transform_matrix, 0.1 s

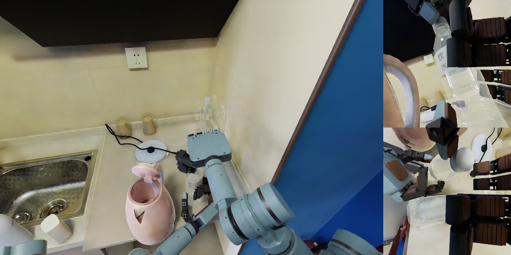R 449 -13 228, 2 0 -100, -96 27 -2, 44, tips -73 -72 109, -81 -126 116, -58 -138 114, -14 -81 61, 6 -92 53. L 438 -3 92, 76 61 24, 58 -80 17, 55, tips -70 74 107, -85 145 115, -59 151 113, -12 82 60, 8 92 53. Base. Camera 57 1 685, 78 0 -63, 0 -100 0
right matrix: -0.269 -0.963 0.018 0.449 -0.963 0.269 0.005 -0.013 -0.009 -0.016 -1.000 0.228; gripper: 0.044; thumb: -0.073 -0.072 0.109; index: -0.081 -0.126 0.116; middle: -0.058 -0.138 0.114; ring: -0.014 -0.081 0.061; little: 0.006 -0.092 0.053
left matrix: -0.295 0.582 0.758 0.438 -0.013 -0.796 0.606 -0.003 0.955 0.168 0.242 0.092; gripper: 0.055; thumb: -0.070 0.074 0.107; index: -0.085 0.145 0.115; middle: -0.059 0.151 0.113; ring: -0.012 0.082 0.060; little: 0.008 0.092 0.053
base: 0.000 0.000 0.000

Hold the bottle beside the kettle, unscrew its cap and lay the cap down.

right matrix: -0.279 -0.960 0.015 0.446 -0.960 0.279 0.007 -0.010 -0.011 -0.013 -1.000 0.228; gripper: 0.018; thumb: -0.071 -0.078 0.103; index: -0.076 -0.116 0.113; middle: -0.048 -0.114 0.105
left matrix: -0.295 0.581 0.758 0.438 -0.014 -0.796 0.605 -0.003 0.955 0.168 0.243 0.092; gripper: 0.043; thumb: -0.070 0.073 0.107; index: -0.085 0.146 0.116
